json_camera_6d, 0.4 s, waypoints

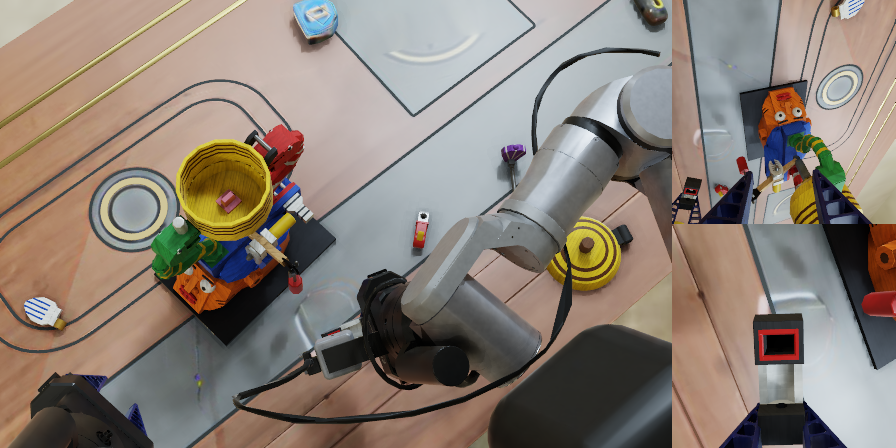R 39 122 1121, -34 16 93, -36 -93 3, 24. L -218 172 922, -6 -12 99, -71 -69 -12, 39. Camera 1201, 0 -34 -94
{"right": {"position": [0.039, 0.122, 1.121], "rotation": [-0.868, 0.324, -0.376, -0.360, -0.933, 0.027], "gripper": 0.024}, "left": {"position": [-0.218, 0.172, 0.922], "rotation": [-0.702, 0.711, 0.046, -0.710, -0.693, -0.124], "gripper": 0.039}}

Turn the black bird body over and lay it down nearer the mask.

{"right": {"position": [0.055, 0.151, 1.152], "rotation": [-0.929, 0.158, -0.335, -0.241, -0.944, 0.224], "gripper": 0.000}, "left": {"position": [-0.218, 0.172, 0.922], "rotation": [-0.702, 0.711, 0.045, -0.710, -0.693, -0.124], "gripper": 0.038}}
